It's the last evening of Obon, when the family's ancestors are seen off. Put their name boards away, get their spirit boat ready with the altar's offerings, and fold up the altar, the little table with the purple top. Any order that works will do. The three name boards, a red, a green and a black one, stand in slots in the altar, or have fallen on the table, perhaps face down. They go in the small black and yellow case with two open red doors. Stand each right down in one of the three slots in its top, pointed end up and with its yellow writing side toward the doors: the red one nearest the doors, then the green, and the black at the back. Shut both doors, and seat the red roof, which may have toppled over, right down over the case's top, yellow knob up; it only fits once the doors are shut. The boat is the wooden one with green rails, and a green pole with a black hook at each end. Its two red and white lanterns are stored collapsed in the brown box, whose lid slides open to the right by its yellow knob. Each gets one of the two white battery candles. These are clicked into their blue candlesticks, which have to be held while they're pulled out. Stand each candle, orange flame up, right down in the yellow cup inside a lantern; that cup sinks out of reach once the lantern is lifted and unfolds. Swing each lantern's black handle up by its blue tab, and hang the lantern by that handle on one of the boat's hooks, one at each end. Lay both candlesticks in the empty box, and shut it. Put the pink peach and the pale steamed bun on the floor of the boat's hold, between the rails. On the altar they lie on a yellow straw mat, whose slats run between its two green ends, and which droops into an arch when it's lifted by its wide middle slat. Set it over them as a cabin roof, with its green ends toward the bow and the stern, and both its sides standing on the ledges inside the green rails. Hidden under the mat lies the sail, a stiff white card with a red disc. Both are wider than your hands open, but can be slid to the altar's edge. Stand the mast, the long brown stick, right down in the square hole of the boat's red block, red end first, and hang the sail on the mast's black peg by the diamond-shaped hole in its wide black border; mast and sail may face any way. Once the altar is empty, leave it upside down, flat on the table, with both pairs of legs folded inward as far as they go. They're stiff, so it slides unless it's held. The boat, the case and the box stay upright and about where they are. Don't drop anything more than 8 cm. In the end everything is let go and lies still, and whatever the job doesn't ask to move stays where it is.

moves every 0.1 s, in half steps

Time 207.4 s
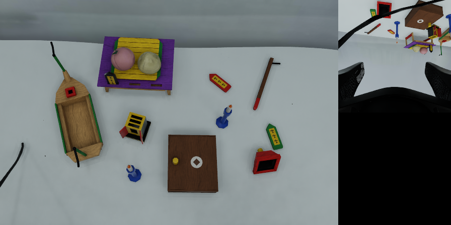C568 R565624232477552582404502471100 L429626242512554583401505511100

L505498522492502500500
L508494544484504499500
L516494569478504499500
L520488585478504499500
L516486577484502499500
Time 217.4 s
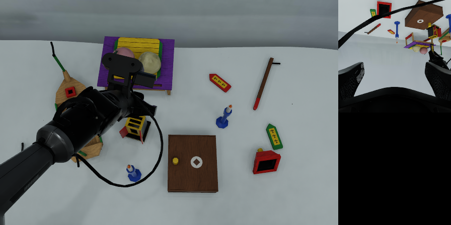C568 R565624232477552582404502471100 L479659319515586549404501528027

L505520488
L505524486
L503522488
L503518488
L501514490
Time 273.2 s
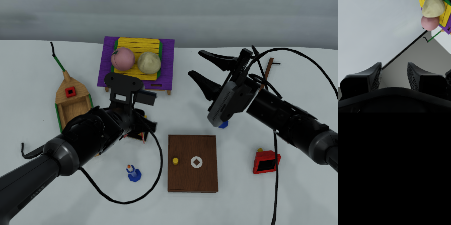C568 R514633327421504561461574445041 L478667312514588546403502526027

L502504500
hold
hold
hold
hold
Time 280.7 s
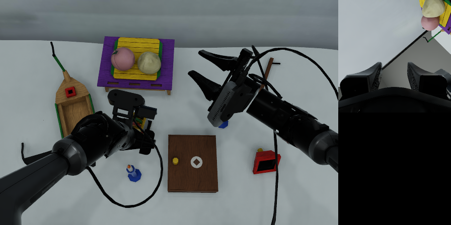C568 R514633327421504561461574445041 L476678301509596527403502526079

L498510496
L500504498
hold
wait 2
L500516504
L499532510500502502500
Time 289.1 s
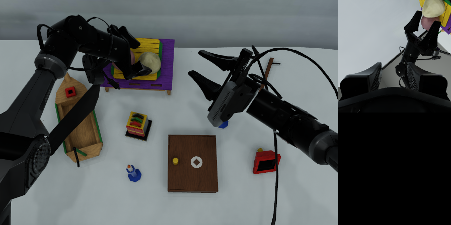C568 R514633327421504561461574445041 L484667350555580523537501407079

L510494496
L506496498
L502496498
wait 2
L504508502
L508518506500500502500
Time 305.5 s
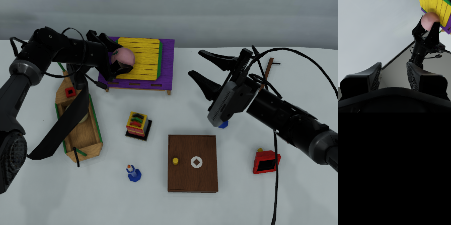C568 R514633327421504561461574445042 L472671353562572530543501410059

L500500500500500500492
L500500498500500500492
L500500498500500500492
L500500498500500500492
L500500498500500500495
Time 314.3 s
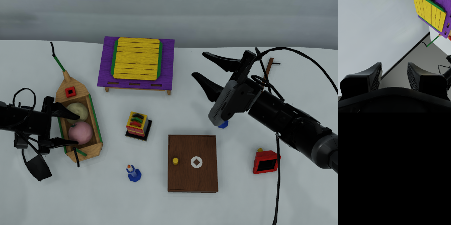C568 R516634327425509565459571443042 L439687308569573505506502400064

R534546490462530494500 L472472491
R535548488460532494500 L489496489498502500500
R539548484460532494507 L499506490
R541550482460532494507 L504506492
R543550478462532496508 L504506492
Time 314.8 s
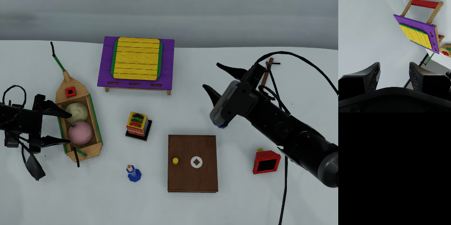C568 R524643324442533575448556436048 L435684308569573506507502400064

R543550476462532496505 L504504492
R543548474462532496507 L504504492
R545548472462532496506 L504506492
R544546468462532496508 L504504492
R546548464460532496505 L504504492
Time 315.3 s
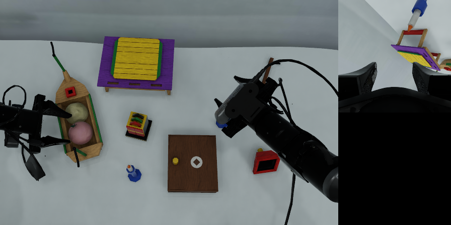C568 R532650320459551576437544436058 L435684308568573506507502400064

R546546462460532496507 L504504492
R546546460460532496505 L504504494
R546546456460532496508 L502502498
R546544454460532496506
R548544452460532496507
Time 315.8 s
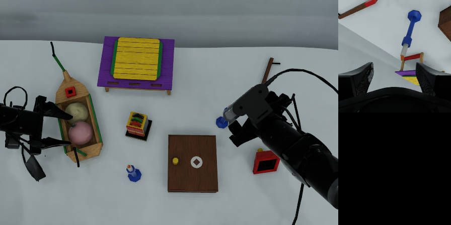C568 R541658313477570567424530443069 L435684307569573505506501400064

R550542451460532498505
R548540450460530498507
R544536450460528498506
R544532450462528500507
R544530450462528500505
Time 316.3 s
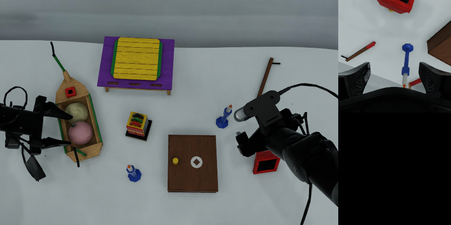C568 R551666303491588547412515456080 L435684307569573505506501400064

R543530448462530500500
R541530448460530500500
R541536446460532502500
R539542444458532502500
R535548444460530502500
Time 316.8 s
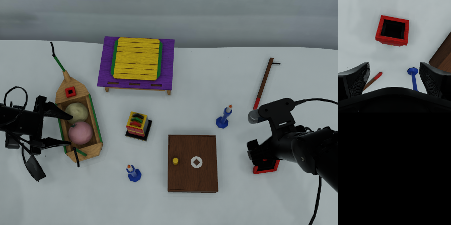C568 R558671294498597525404505472081 L435684307569573505506501400064

R527548449466526500500
R522544457472522499500
R515530471480514499500
R511530479486508501500
R507530486490506501500
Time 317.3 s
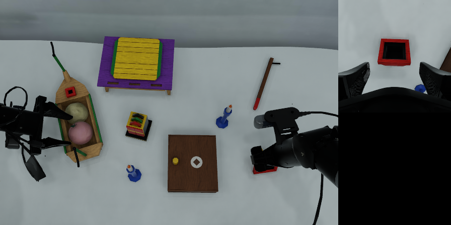C568 R561677288499599512401502483081 L435684307569573505506501400064

R505532488492504500500
R503530490494504500500
R504528492494502500500
R504528492494502498500
R503528490494502498500
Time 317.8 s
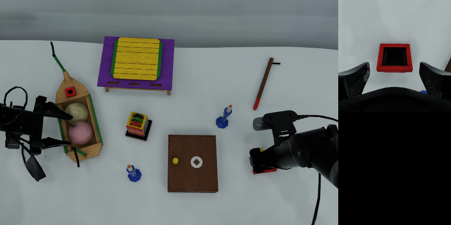C568 R562681288499600510401501485081 L435685307569573505506501400064

R504526492
R504520492
R504514492
R504510492
R504510492
R503510490
R504510492
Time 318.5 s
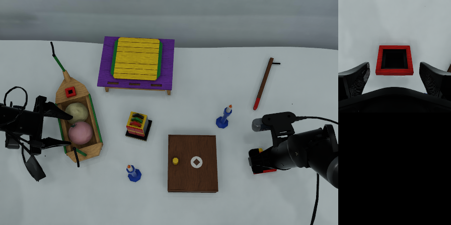C568 R562683288499600509401501486081 L435685307569573505506501400064

R504508492
R502506496
hold
hold
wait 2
R502512502
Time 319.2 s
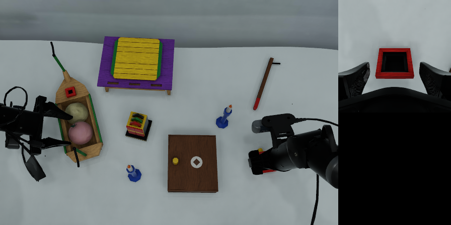C568 R562685287500600508401501486081 L435685307569573505506501400064

R504522502
R504526502
R502524502
R500520504
R500518502
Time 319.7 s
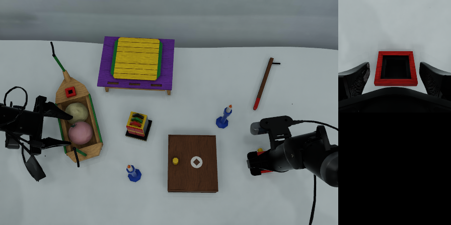C568 R562689287500600508401501486081 L435685307569573505506501400064

R500518502
R500518502
R500512502
R500506502
hold
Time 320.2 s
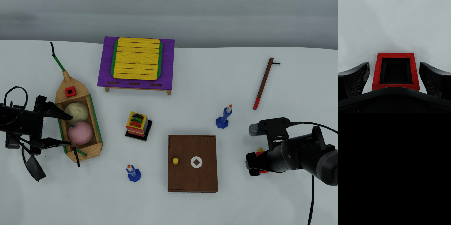C568 R562692287500600508401501486081 L435685307569573505506501400064

R498500500500502500460
R498500500500502500460
R498500500500502500460
R498500500500500500460
R498500500500500500460
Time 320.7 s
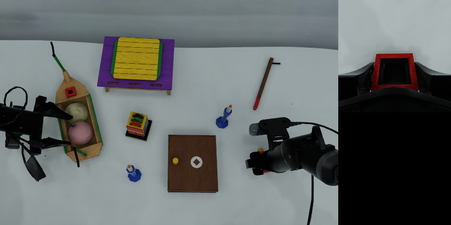C568 R562692287500600508401501487062 L435685307569573505506501400064

R498500500500500500460
R494466502502498500490 L514478503506510502500
R492432506504496500490 L530458506514520501500
R489418513512492499490 L551440513522530505500
R483422519520488499490 L565430521530536504500
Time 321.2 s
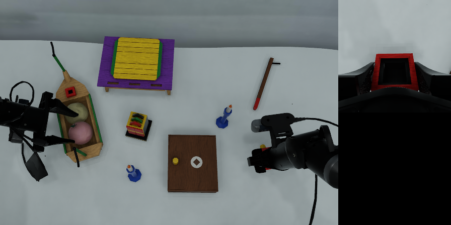C568 R561684289500599511401501486062 L441680308568573502495508400064

R477446527528484499490 L573434524532536504495
R473468529534482498490 L577444522532536502495
R475482527528486501490 L559458515524526501500
R473486527530486502490 L561460515524526501493
R469486530532484506490 L567460517526526501495
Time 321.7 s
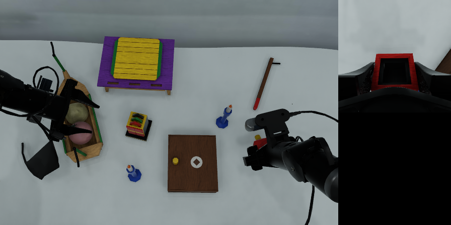C568 R558680292499596527403506477062 L453673311567574500475523406057

R471486525530486506490 L561462517524522501500
R467484526530484508490 L567462513524524499493
R463482526531482510490 L571462510526524499495
R463482524529482513490 L571464508524522497495
R461480520527480515490 L576462502524522497492
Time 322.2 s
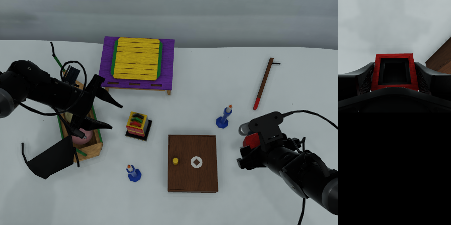C568 R552680296489589545406506466062 L469668311567574496456535418047

R461478518525480517490 L580462500524522497495
R463478516523480517490 L580462498524522497500
R461476514521478519490 L584462494526524495492
R460476510519476521490 L584462492526522495495
R460478508517476521490 L584462492526522493495
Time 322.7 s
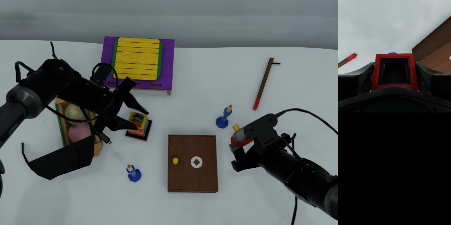C568 R545677298472579554412501452062 L485664308567574492442546433038

R460478504515476521490 L586462490526522493494
R462480500513476521490 L586462490528522493495
R464480498511476521490 L585462488528522493500
R464480496509476522490 L587462488528520491500
R466478494509476522490 L587464486525520489500
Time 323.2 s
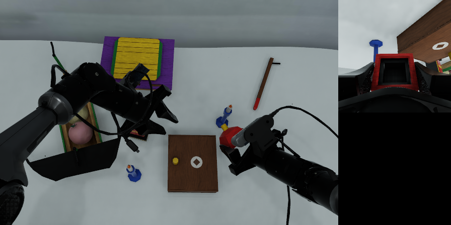C568 R538674298454571553421494439062 L500661303567573490433555450033

R468478492507476522490 L583466488525518489500
R478482495507482516490 L560472495520512491500
R480482493505482516490 L550484499516508491500
R480480495505484516490 L544494502512504493500
R482478497505484516490 L542500504510502494500
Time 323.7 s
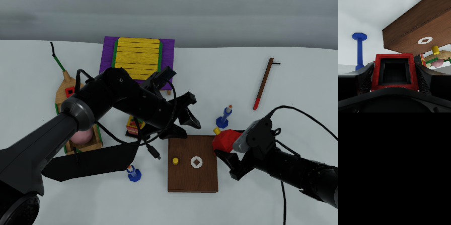C568 R533672295438563547432487428062 L514659299570571490431563465033

R482480499507486514490 L538502502508502494500
R486480503507488512490 L532500504508500494500
R490482504506492510490 L524498507506500496500
R490482503506490510490 L516494509506498496500
R490480501504490510490 L508494510504496496500
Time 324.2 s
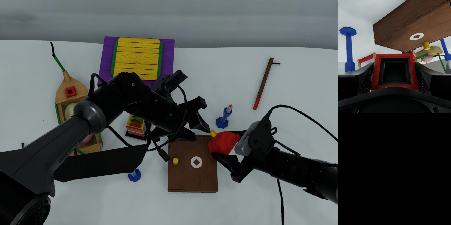C568 R531670294430558542439483423062 L518660298570570490431565468033

R488478499505488512490 L506492510504496498500
R488478499505486512490 L504492510
R490480499505488512490 L504492508
R494484502504494508490 L504494510
R496488506504498506490 L502494508
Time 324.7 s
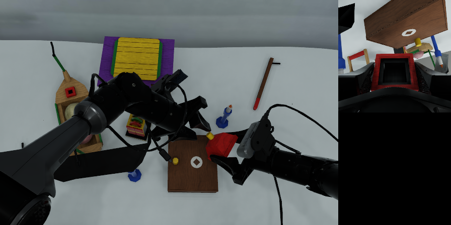C568 R529668292424554537446481418062 L519660299571570491431565468033

R498490508 L502494506
R500490508 L502494504
R501490510 L502496502
R500490508
R500492506
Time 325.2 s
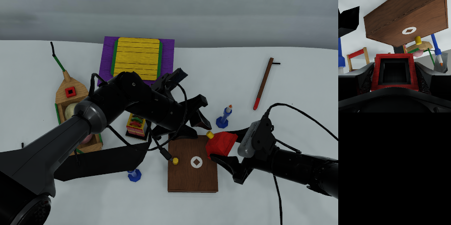C568 R529668293424553537447481418062 L519659300571570492432566468033

R500496504
R500496504
hold
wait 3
L508506500
L516512499
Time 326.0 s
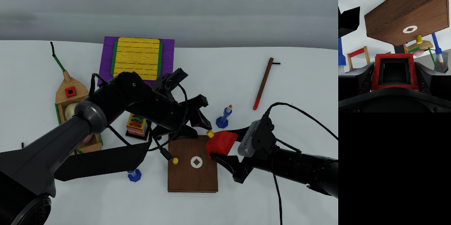C568 R529667293424552538446481418062 L519659300571570492432566468033

L522516499500498498500
L516518499
L512520497
L510520497
L510522497
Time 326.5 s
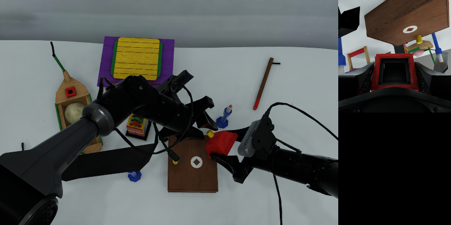C568 R529667293424552538446481418062 L523661300572569493433567467033

L512524497
L512522499
L508516500
L504512500
L502508500
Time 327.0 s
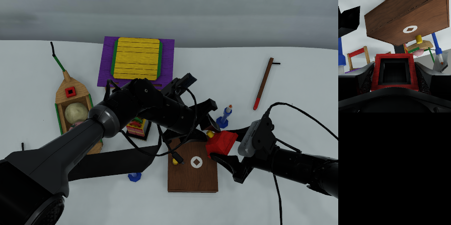C568 R529667293424552538446481418062 L525663299572569493433566467033

L500508500502502500467
L500508500500502500467
L500508500500502502482
L500506498500500502487
L500504498500500500487
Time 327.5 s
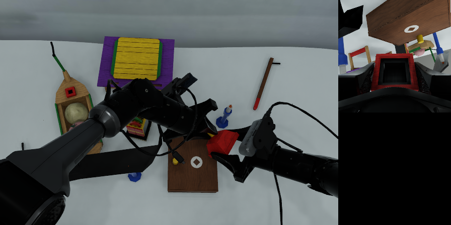C568 R530667293424552539446482418062 L525664299572569493433567468014

L498504498500500502487
L498504498
L500504498
L500504498
L500504498
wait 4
R498500498500500500515
R498500498500498500515
R498500498500500500513
L496498500
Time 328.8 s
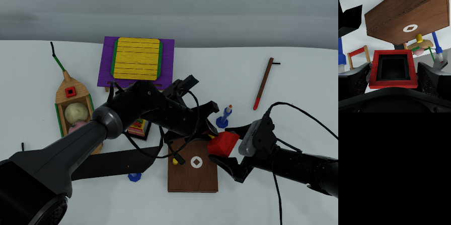C568 R529667293423552538446481418075 L525665299571570493432566468014

L496494502
R504502500 L496494504
R504502500 L496494504
R504502500 L496494504
R504502500 L498496502
R504504500 L500496500
R504504500 L500496498
R502504500 L502496498
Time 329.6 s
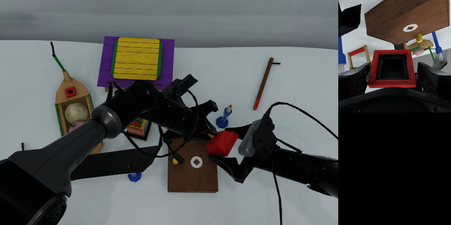C568 R529667293423552538446481418075 L525665299571570494432566468014

L502496498
L502496498
hold
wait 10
L484498505504500510490
L470498509509498520490
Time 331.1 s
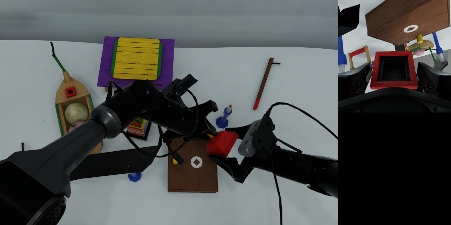C568 R529667293424552539446482418075 L525664299571570493432566468014

R521486485500498500500 L453496516518496531490
R541472470500496498500 L441496521522494539490
R556460463 L433496525526492543490
R560454461 L431498525526490545490
R539466476500498504500 L429498524528490545490
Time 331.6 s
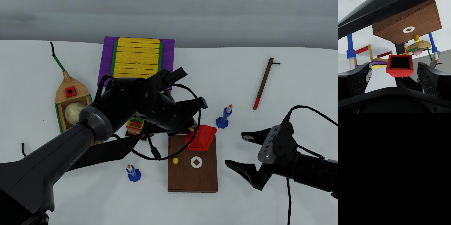C568 R537662289425553539446483418075 L513662302552585505419551473014

R518482493498500504500 L429498524528490545490
R502492500 L429494526530492545490
R498494498 L429492528530492543490
R496494498 L429492528530492543490
R496494498 L427490526530492541490
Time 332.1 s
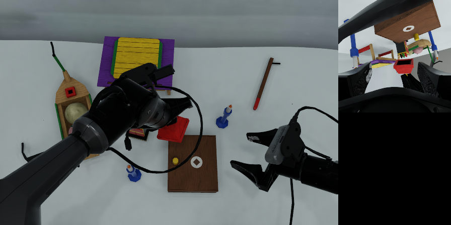C568 R540661288425553539445482419075 L499659307524594524408530476014

R496494498 L427492526530492543490
R496494498 L425492526528492543490
R496494500 L449496519519494529490
R498494500 L453500518519496525490
R498496502 L457502518519498523490
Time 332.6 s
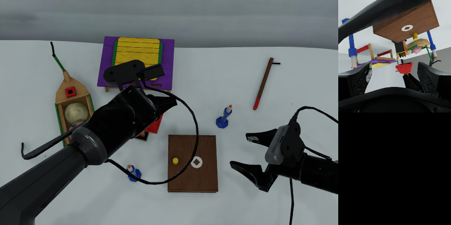C568 R539660288424553538446481418075 L485657312499591540404510474014

L459504520519498525490
L473502517515500517490
L487510513511502511490
L492520508506502508490
L496526506506504506490
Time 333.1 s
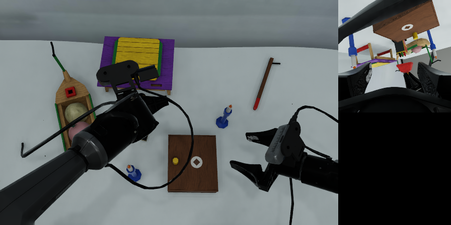C568 R539660288424552538446481418075 L479657314489588547404503472014

L500528506506504504490
L502530506504504504490
L504530506502504504490
L502532506502504504490
L502528506502504504490
